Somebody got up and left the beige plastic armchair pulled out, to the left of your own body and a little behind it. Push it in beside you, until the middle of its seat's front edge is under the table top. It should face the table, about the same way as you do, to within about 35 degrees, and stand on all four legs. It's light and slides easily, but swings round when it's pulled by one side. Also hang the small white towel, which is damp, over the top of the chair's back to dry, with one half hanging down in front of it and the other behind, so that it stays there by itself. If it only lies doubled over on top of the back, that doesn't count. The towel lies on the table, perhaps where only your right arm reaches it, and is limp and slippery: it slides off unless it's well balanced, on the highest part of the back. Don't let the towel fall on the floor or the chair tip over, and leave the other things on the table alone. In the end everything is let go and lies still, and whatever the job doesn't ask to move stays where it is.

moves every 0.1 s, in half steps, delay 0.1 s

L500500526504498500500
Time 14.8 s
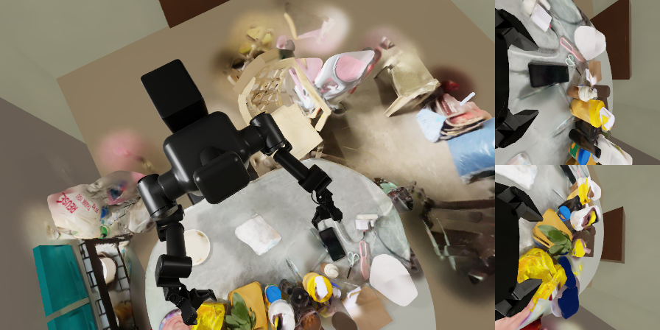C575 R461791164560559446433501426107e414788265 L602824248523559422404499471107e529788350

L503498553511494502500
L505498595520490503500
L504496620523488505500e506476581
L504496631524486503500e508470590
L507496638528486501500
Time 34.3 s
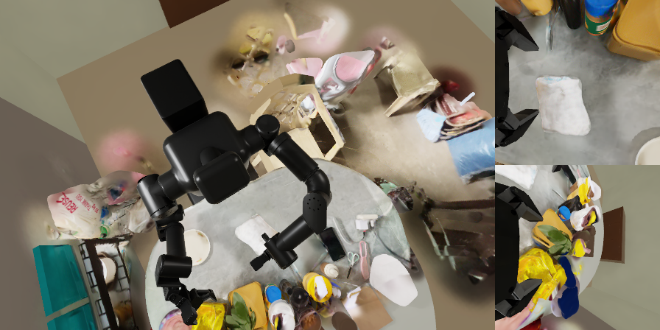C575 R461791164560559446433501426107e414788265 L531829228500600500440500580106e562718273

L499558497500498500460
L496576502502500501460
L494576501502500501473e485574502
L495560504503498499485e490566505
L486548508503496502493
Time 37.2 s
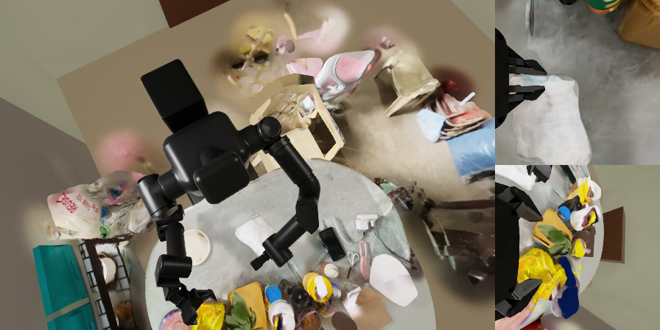C575 R461791164560559446433501426107e414788265 L531850225500600499438501578009e558736274

L495508511502500501491
L496506510502500501491
L496506510502500501491
L496506510
L498504508
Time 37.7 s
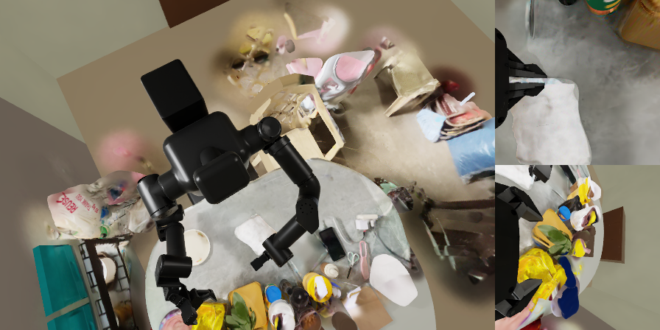C575 R461791164560559446433501426107e414788265 L531850225500600499438500578009e558736274

L496504507
L497502505
L500500500
hold
hold
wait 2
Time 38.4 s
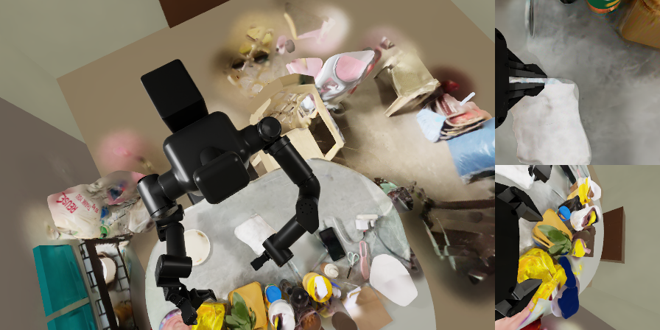C575 R461791164560559446433501426107e414788265 L531850226499600500438500578009e558736274

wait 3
L505492496495500497491
L510482492493498493491
L518466483489498491491
L521454473484498488491
L529442471479496485491e531490519
L531434472475496483491e533494523
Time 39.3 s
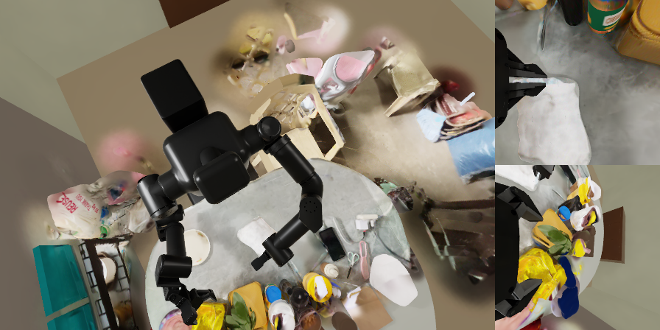C575 R461791164560559446433501426107e414788265 L536842221511599488438516576009e562733276

L526432485478492482491
L523432497481488481491
L524428507483484482491
L522430521484482483491
L520432524484482483491
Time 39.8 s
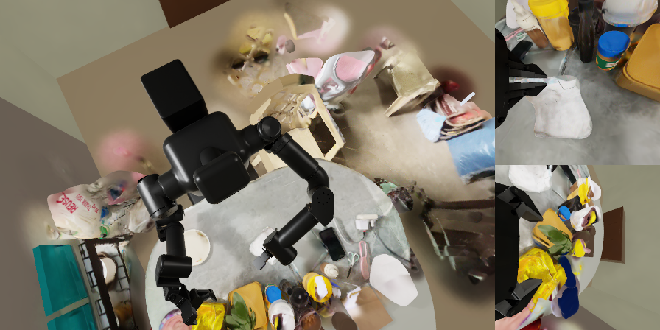C575 R461791164560559446433501426107e414788265 L544824222532591474435541564009e568731281

L521432527485482482491e522468511
L527436528485482482491e524448507
L543430526484482476491
L549430542488478481491
L554432554492476486491e534424525
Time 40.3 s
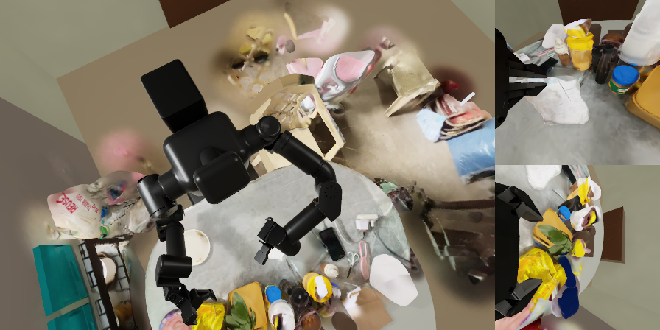C575 R461791164560559446433501426107e414788265 L550807232551581472433558545009e575723286

L563434562495474485491e534412533
L573430564496474483491
L572438570497474486491
L571438572495474485491e516396543
L571436572495474485491e508396545
